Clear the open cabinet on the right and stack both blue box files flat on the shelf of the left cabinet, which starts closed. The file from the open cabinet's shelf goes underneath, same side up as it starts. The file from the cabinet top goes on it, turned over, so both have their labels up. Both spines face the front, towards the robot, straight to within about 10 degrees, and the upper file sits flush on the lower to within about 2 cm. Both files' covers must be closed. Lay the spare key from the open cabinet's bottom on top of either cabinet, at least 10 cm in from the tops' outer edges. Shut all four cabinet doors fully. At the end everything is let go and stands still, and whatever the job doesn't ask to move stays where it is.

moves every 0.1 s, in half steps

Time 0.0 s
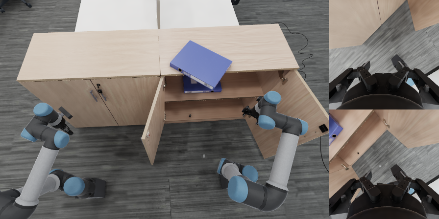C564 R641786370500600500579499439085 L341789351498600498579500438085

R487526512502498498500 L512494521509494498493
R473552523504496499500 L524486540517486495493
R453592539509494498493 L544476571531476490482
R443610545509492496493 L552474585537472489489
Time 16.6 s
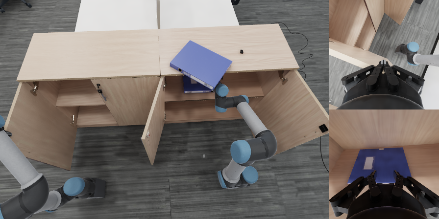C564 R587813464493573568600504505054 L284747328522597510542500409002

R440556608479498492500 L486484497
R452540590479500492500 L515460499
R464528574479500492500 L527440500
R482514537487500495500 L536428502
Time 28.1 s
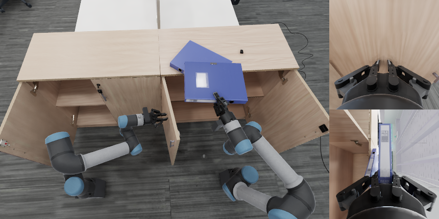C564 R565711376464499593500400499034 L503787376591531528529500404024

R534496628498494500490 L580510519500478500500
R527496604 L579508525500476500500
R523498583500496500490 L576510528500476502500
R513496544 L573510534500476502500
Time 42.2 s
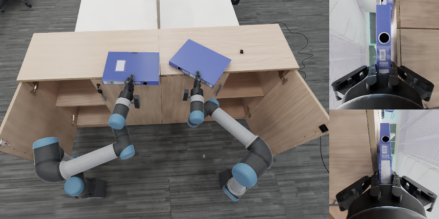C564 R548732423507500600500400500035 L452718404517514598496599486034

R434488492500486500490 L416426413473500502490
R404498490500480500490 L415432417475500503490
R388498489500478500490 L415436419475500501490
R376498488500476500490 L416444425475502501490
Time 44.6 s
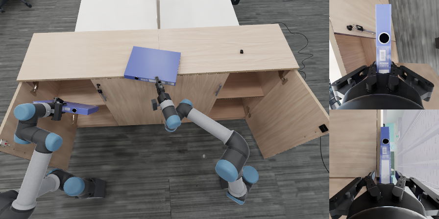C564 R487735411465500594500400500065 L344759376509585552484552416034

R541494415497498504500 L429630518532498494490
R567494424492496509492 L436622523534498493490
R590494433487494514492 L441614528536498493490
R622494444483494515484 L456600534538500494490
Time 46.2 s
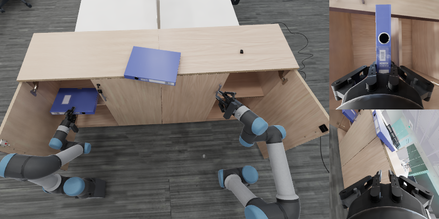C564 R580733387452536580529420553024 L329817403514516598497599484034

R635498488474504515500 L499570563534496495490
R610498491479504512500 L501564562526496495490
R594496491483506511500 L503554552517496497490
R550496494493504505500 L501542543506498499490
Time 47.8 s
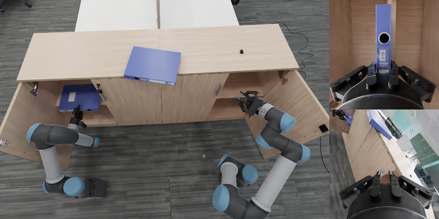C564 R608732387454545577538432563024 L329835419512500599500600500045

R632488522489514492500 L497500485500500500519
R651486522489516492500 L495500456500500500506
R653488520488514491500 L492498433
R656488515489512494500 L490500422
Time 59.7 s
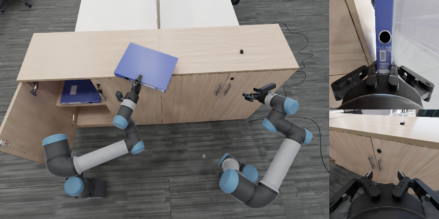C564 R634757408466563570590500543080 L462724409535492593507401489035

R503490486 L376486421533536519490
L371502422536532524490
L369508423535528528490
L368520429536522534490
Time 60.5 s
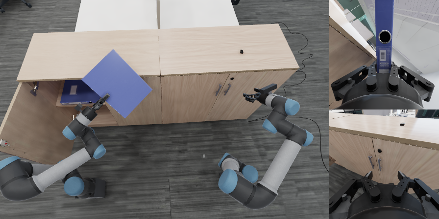C564 R634756407467563570590500543080 L415731382568480571535424445035

L370548440531508547490
L369552442528504551490
L369556444528502551490
L371560444528500551490
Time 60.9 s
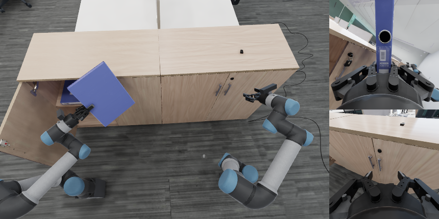C564 R634756407467563570590500543080 L391740372574490566553449432035

L370560446528500551490
L370562448528496553490
L369566452528494551490
L370570456530490551490
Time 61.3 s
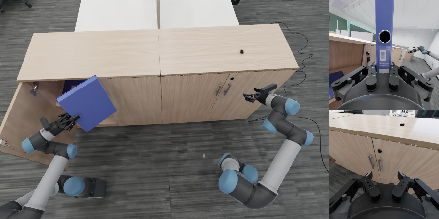C564 R634756407467563570590500543080 L368751362574502567566482427035

L372572459532488552490
L376576470534480552490
L378578478534476552490
L389578501532470552490
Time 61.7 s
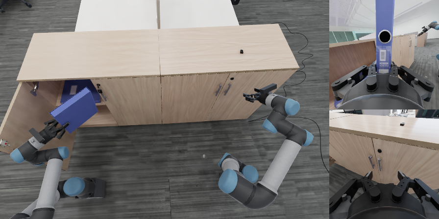C564 R634756407467563570590500543080 L346764357563509577574520436035

L397576515530468551490
L413578537528468549490
L421578547528466551490
L440578563526468552490
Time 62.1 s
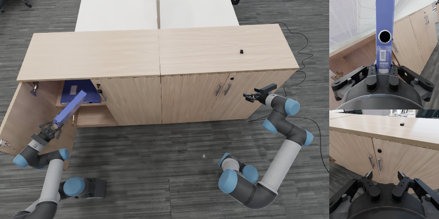C564 R634756407467563570590500543080 L330777362543510590573555459035

L452578572523468554490
L474580586521470554490
L485580591521470556490
L501582602519472557490
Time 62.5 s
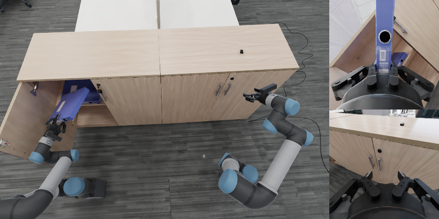C564 R634756407467563570590500543080 L325790377521507598555582482035

L508586608516472559490
L516590618512474558490
L518594620510474557490
L514592619507480553490
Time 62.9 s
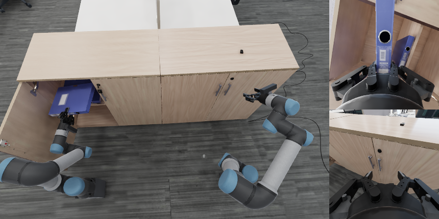C564 R634756407467563570590500543080 L327806398502503600524597497035

L509588614506482548490
L501570592502488537490
L500560576502492531490
L498534540501496516490
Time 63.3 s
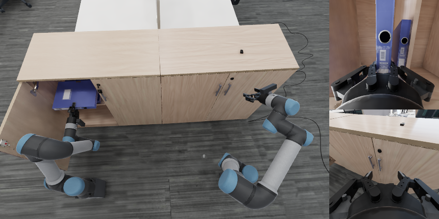C564 R634756407467563570590500543080 L328817414495500600501600500035

L498518518500498508490
L500504502
L500504502
L500504502
L500504502
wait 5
L499516514
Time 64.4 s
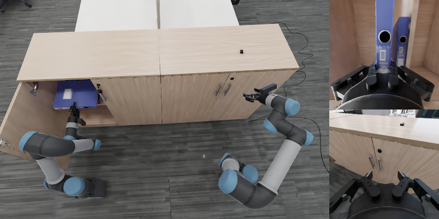C564 R634756407467563570590500543080 L328819415494500600499600500035

L498528528
L497536534
L496530530
L497522516
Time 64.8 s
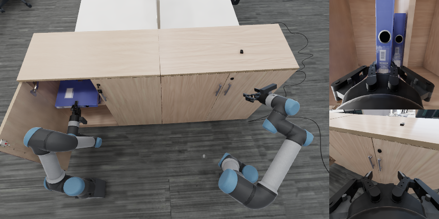C564 R634756407467563570590500543080 L327824420494500600499600500035

L498516508
L500510500
L500508500
L500502498500500498523
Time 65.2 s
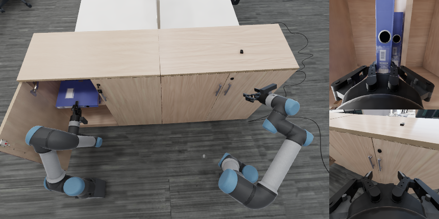C564 R634756407467563570590500543080 L327826421494500600499600500035

L500500498500500498523
L500498500500500500523
L500498500500500500518
L500498500500500500506
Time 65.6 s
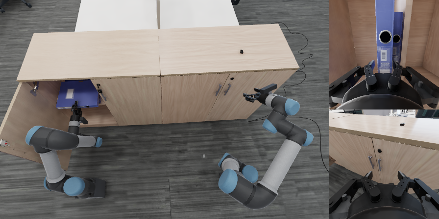C564 R634756407467563570590500543080 L327826421494500600500600500058

hold
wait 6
L500500498
L501500496
L502500470
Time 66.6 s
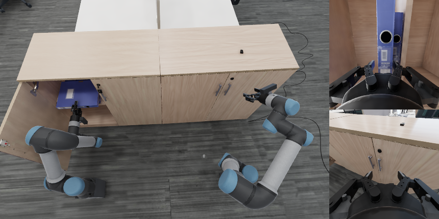C564 R634756407467563570590500543080 L327826420494500600500600500058

L503500446
L504500423
L504498421
L504500444
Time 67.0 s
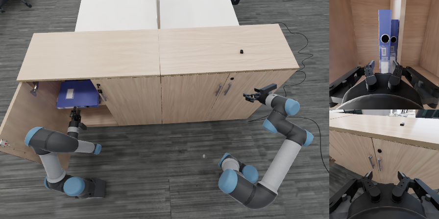C564 R634756407467563570590500543080 L328826408494500600500600500058

L504502470
L502510498500500500484
L503518505500500500484
L502522511500500500471
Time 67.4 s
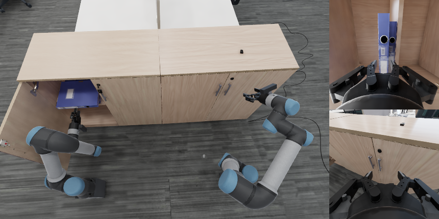C564 R634756407467563570590500543080 L328828406494500600500600500043

L500522510500500500485
L499520512500500500478
L501520515500500500490
L501514523500500500491
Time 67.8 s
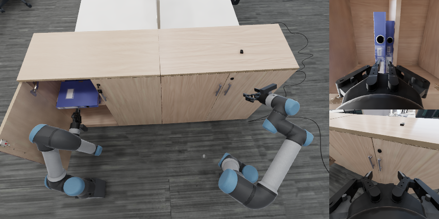C564 R634756407467563570590500543080 L328831408494500600500600500021

L500508531
L497504542
L496504548
L497506554
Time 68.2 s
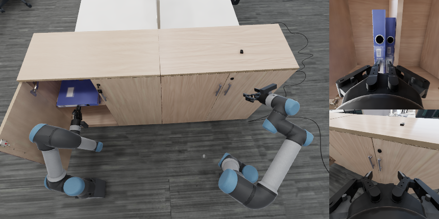C564 R634756407467563570590500543080 L328831415494500600500600500020

L496506558
L497506554
L496506548
L497506534
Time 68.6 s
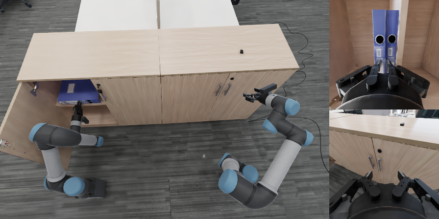C564 R634756407467563570590500543080 L327831424494500600500600500020

L498508528
L499508516
L500508510
L501500484
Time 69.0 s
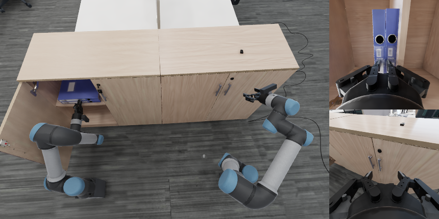C564 R634756407467563570590500543080 L327831427494500600500600500020

L502492464
L505478429
L507468409
L508466406
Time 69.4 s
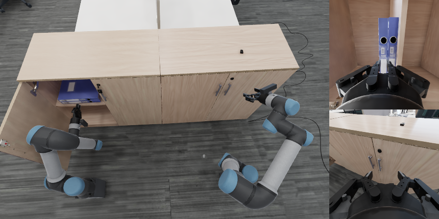C564 R634756407467563570590500543080 L328827414494500600500600500020

L507470420
L503484456
L502492480
hold
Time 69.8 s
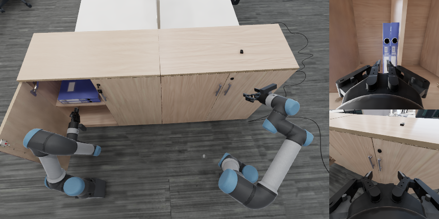C564 R634756407467563570590500543080 L329824406494500600500600500020

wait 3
L491474492495502497500
L479450481487502493500
L466418466482504488500
L463410462480504488500
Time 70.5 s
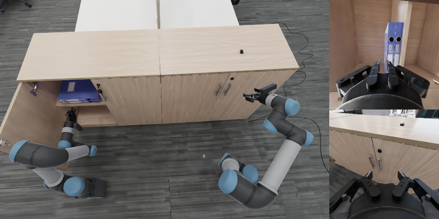C564 R634756407467563570590500543080 L325815403496509600504600492020

L462404459481504486500
L462406459480502488500
L460404459481502486500
L460402459480502488500
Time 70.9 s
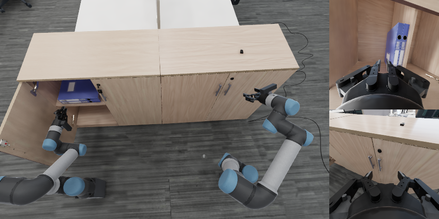C564 R634756407467563570590500543080 L318798395499522598512597479020

L460398457479502485500
L460398455478502487500
L457392450477502485500
L455390450477502485500
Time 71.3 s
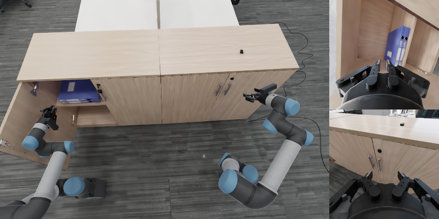C564 R634756407467563570590500543080 L311780387503536593520591465020

L454384445475502482500
L452386445473502484500
L451384443471502484500
L447384442471502484500
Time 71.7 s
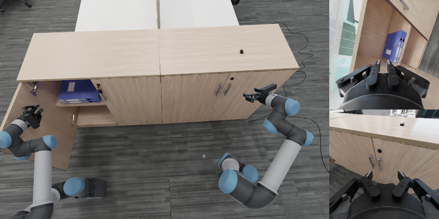C564 R634756407467563570590500543080 L302759377509551586528581449020

L445388441473502482500
L441394442473502482500
L436406444473504482500
L432412445471504482500
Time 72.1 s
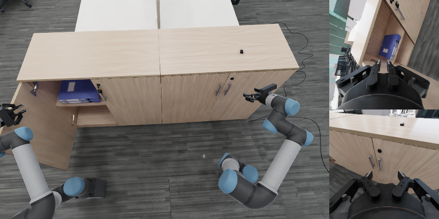C564 R634756407467563570590500543080 L292740366517564575536567435020

L428428446473504482500
L424436445473504482500
L415458445474504480500
L412470445474504480500
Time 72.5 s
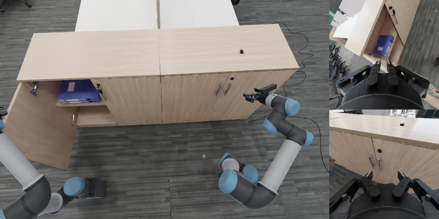C564 R634756407467563570590500543080 L278729356527573563541551424020

L404500441472506478500
L399518436470508477500
L403554428467510473500
L411576426465510472500
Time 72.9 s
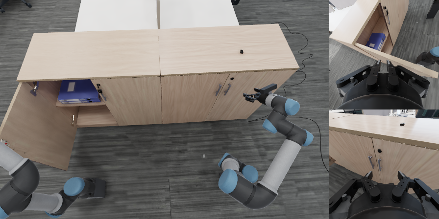C564 R634756407467563570590500543080 L262734344541578547542529414020

L441604430465510470500
L464612439467512471500
L491602455472510476500
L496586469478508479500
